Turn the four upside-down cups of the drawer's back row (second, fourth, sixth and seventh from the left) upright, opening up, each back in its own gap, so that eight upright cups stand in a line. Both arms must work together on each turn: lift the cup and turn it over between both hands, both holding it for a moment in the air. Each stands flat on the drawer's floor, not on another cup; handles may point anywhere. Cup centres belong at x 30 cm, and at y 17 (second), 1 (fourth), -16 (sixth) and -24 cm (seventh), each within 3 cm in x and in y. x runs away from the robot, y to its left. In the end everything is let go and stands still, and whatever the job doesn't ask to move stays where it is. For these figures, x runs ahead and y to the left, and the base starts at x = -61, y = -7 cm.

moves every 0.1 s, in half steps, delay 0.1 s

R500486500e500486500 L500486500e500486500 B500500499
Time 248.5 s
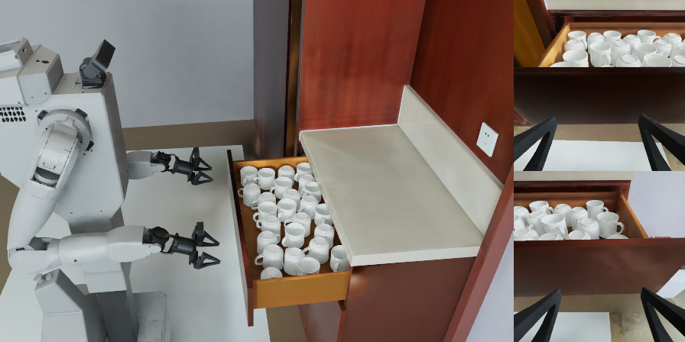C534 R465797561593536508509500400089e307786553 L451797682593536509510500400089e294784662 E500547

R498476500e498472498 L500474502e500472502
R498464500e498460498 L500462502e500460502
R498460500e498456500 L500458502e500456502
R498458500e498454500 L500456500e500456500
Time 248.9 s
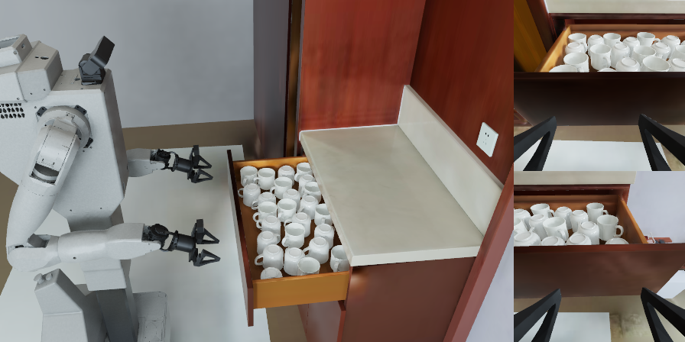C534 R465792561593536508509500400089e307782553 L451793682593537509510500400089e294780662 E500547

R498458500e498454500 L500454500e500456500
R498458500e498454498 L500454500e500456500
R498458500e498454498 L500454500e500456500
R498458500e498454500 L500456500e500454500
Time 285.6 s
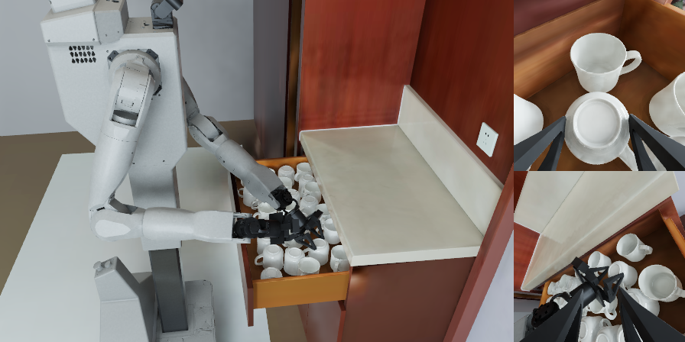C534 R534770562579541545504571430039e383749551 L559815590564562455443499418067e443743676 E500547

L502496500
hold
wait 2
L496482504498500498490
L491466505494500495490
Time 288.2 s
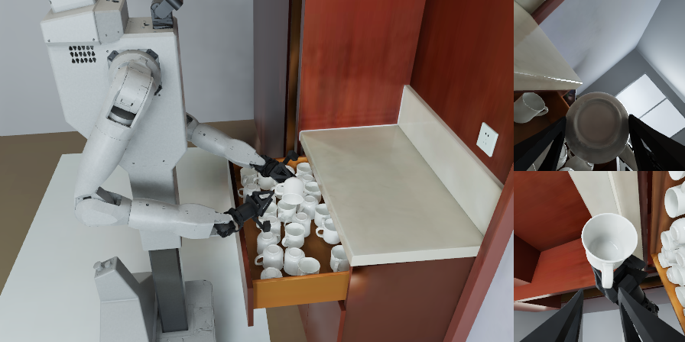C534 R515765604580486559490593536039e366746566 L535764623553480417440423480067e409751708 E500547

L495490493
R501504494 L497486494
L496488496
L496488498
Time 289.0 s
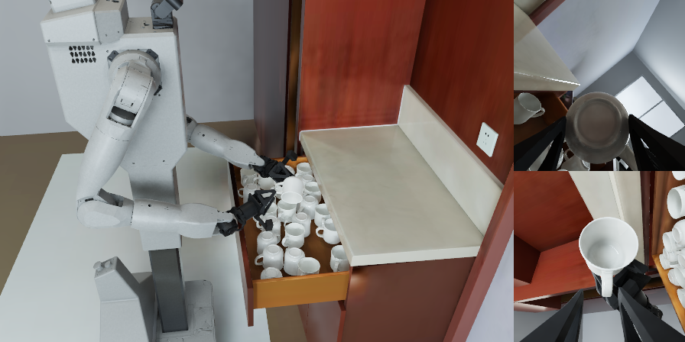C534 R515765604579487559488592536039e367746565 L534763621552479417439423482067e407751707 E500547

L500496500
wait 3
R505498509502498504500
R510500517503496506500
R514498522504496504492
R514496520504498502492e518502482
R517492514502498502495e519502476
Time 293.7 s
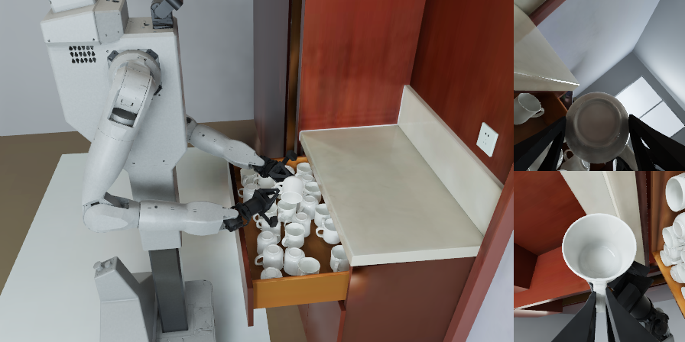C534 R519766610579489561483591538009e372748562 L534763621551478417438423483079e407751707 E500547

R500494502
R500492502
R500494500
R500496500
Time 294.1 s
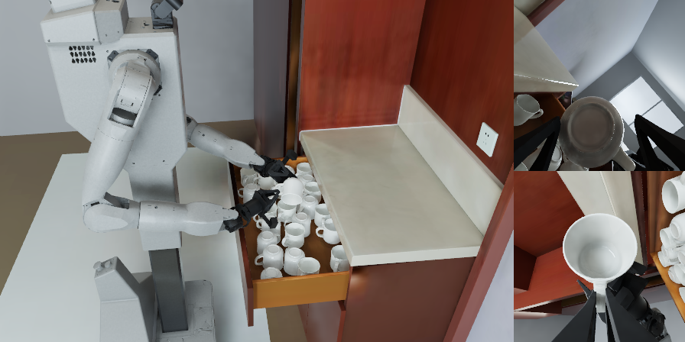C534 R519767610579490561482591538009e372747561 L534763622552478417439423482080e407751708 E500547

R500496500
hold
L496498516
L494496532
R502502500492498499491 L494502552510496503500
R504502498484498496491 L494518568521492506500
R511504493469498492491 L499544560539484508500
R515504490459498489491 L507560545553478512500
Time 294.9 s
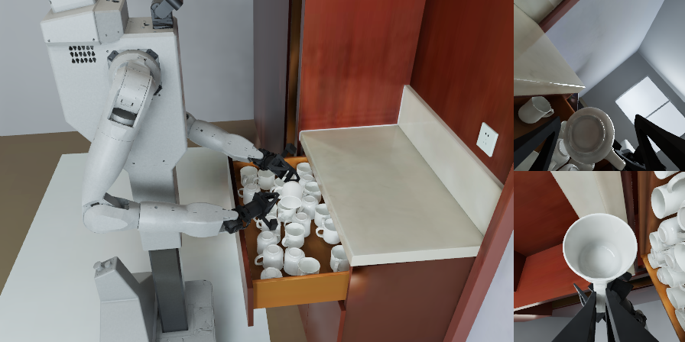C534 R519772609578499562481595526009e373747559 L535764633559490419443425467080e404750714 E500547

R519504488447498486491 L510558537557476512500
R524508487441496483491 L506552533555478510500
R524508485440496483491 L506552537557478510500e484498502
R526508481439496485491 L507554543557476512500e487500494
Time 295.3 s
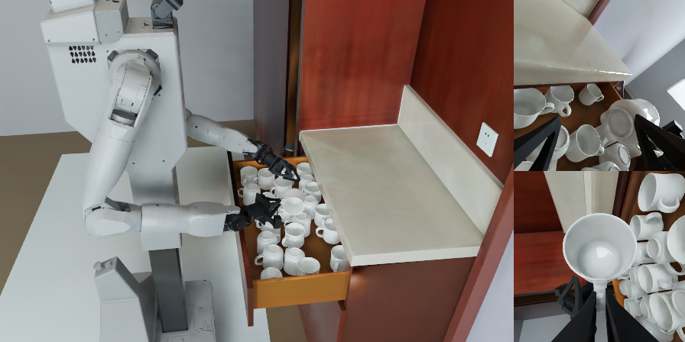C534 R522778607576520561489598482009e376747551 L538776641571527435457443430080e401749719 E500547

R529506479437496485491 L505552547555474512500
R528506481438494483491 L503546541555476512500
R529502477438496483491e532494467 L504536537549480512500
R529502473440496483491e531496473 L506530533543482509500
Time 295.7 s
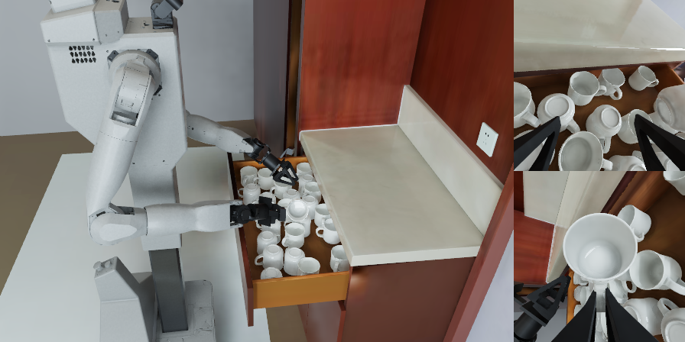C534 R525784602576541550497579439009e382746542 L539787651577554465477473407080e400749717 E500547

R529500475440496483491 L509516527534486506500
R531500477440496483491 L506512519524492505500
R533498476440496483491 L503506510512496503500
R536496468438496483491 L499504506e497500492
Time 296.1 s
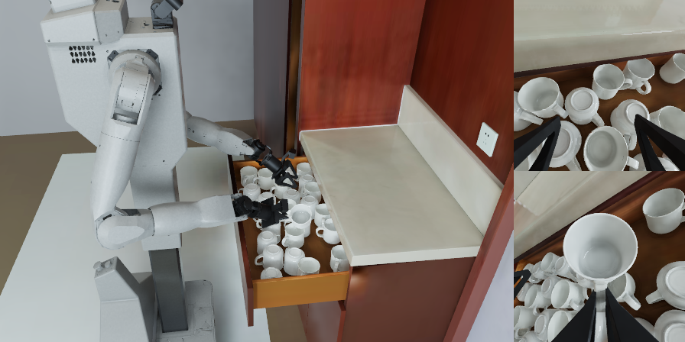C534 R528789598578554531506544410009e388745536 L541789654577560480484489402080e402750714 E500547

R536492470443496484491 L500502504
R531492473449496486491 L498502504
R524490481463498490491 L494506503
R520490486475500491491e518500500 L494506503
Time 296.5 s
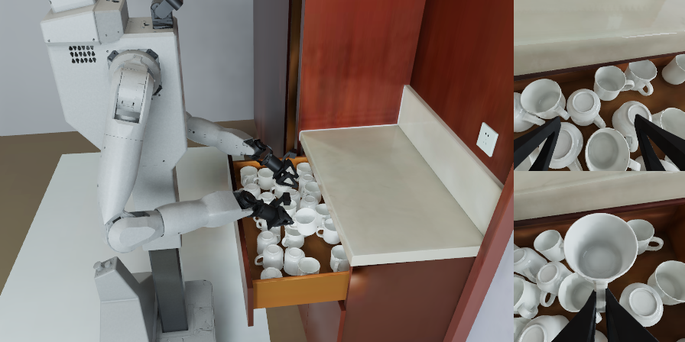C534 R532791593581556514511509401009e394744532 L541789654577560481484489402080e402750714 E500547

R515488492487500492491e508500505 L498502504
R510486497496500496491
R508486499
R510484497
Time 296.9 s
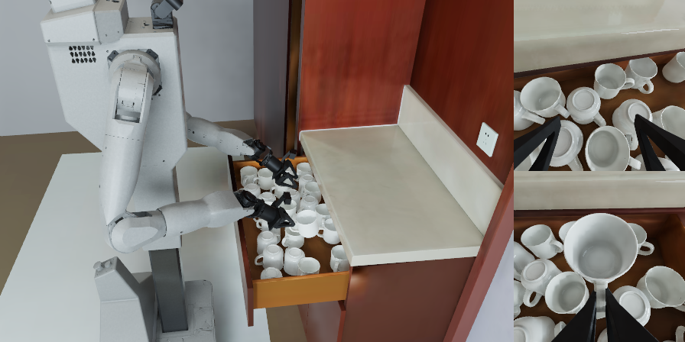C534 R533791591582556511512502401009e395744532 L541789654577561481484490402080e402750713 E500547

R510484499
R510484499
R508486499
R506488499
R504492498
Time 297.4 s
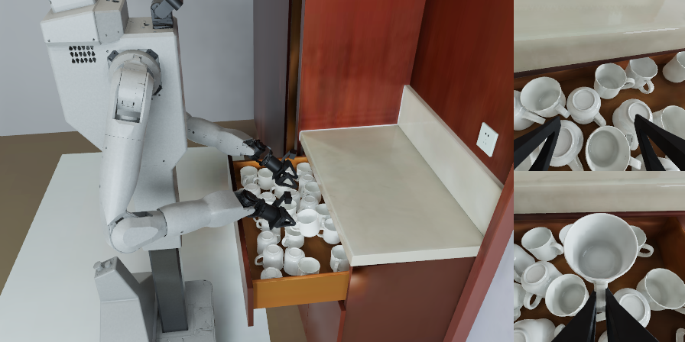C534 R534790591583555511512503401009e396744532 L541789654577561481484490402080e402750713 E500547

R502494500
R500496500
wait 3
R508510501
R516524502500500502491
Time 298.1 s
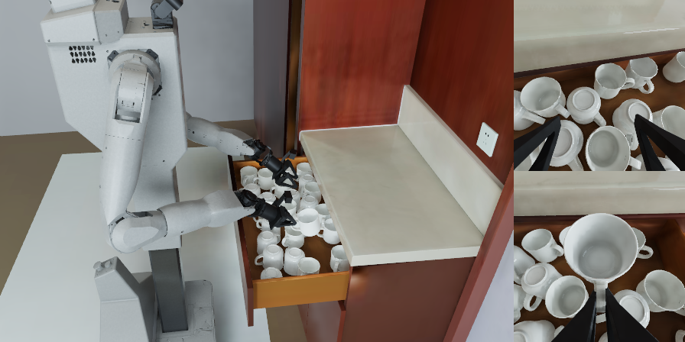C534 R535790591583554511512502401009e397745532 L541789654577561481484490402080e402750713 E500547

R530544505497500506491
R535558508497500510491
R527538509499500506491
R529534509499500506491
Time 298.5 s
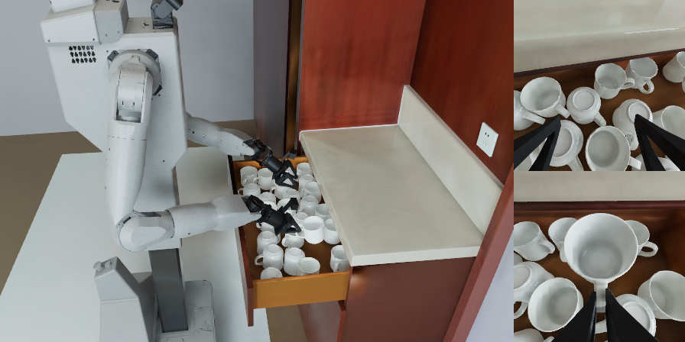C534 R540799591581558509511501401009e403746536 L541789654577561481484490402080e402750713 E500547

R535548508497500508491
R531540508499498506491
R538538506499500508491
R543542511499500510491
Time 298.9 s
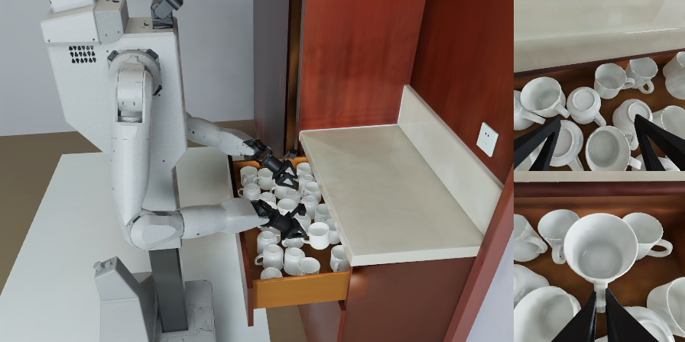C534 R546807593578562509512500401009e410748540 L541789654577561481484490402080e402750713 E500547

R540528504499500508491
R539518508501500506491
R535518512501498508491
R529516507499500508491
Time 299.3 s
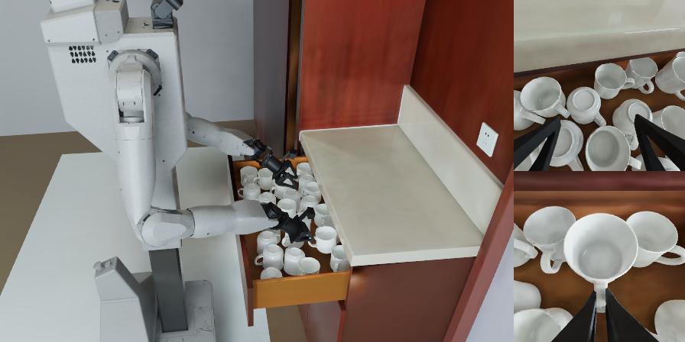C534 R554813593575565509512500401009e417749544 L541789654577561481484490402080e402750713 E500547

R525512507499500506491e525502525
R521510506501500506491
R519510508501500506491
R515504506
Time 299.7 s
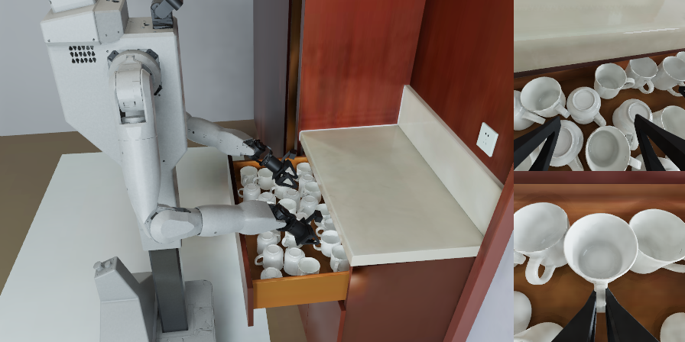C534 R558816593572569508511500401009e422750548 L541789654577561481484490402080e402750713 E500547

R514502504502500504491
R512506503
R512508503499500506491
R514506504
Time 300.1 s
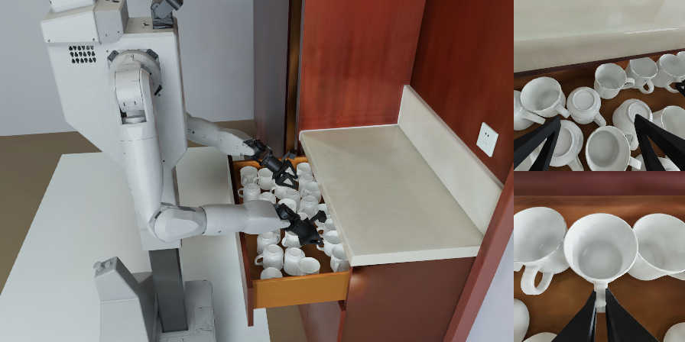C534 R561817593571570508512500401009e425750549 L541789654577561481484490402080e402750713 E500547

R512504503
R506502503
hold
R498502502
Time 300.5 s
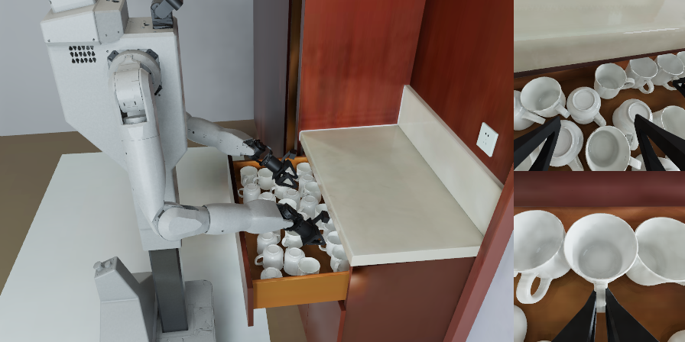C534 R563817593571570508511500401009e427749550 L541789654577561481484490402080e402750713 E500547

R498504504
hold
hold
R502496500
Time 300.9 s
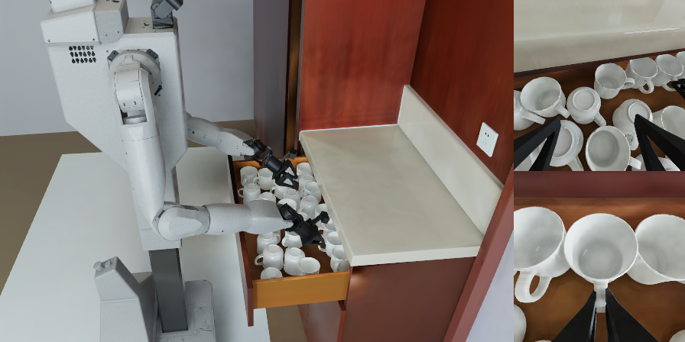C534 R563818594570571508511500401009e428749550 L541789654577561481484490402080e402750713 E500547

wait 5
R498498500502500502517
R498498500502500502517
R500498498500500500514
hold
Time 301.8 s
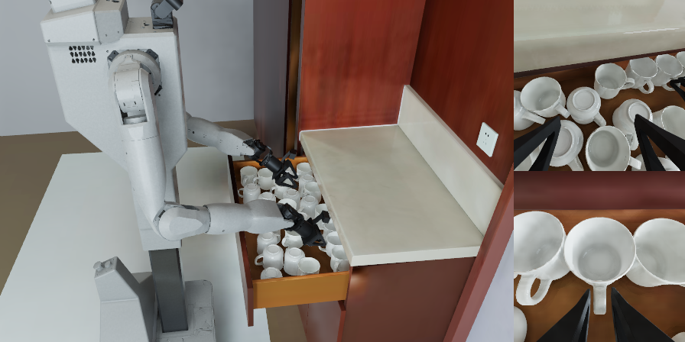C534 R564816593571570508511500401024e428749550 L541789654577561481484490402080e402750713 E500547

R494504501
R494502501
R496502500
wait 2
R488484499 L504512498506498503500
R480472498 L508524497509496507500
R458456495 L521546494517494514500
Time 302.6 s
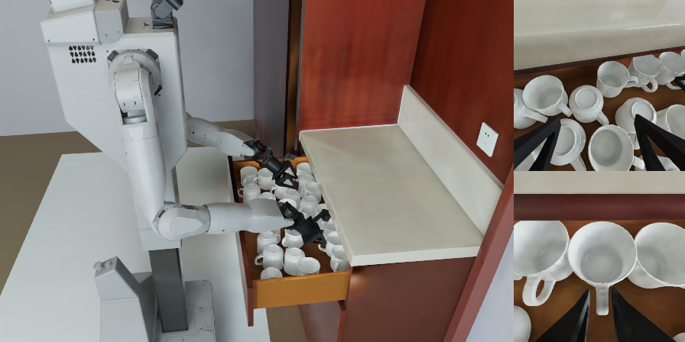C534 R563813596571569510512501401024e425749549 L541794656575564485486493401080e404751711 E500547

R437452487 L533552490519494514500
R419442501512502499515 L551550496513494510500
R409436522528502499515 L560548503507496505500
R414426548547502497508 L552534506
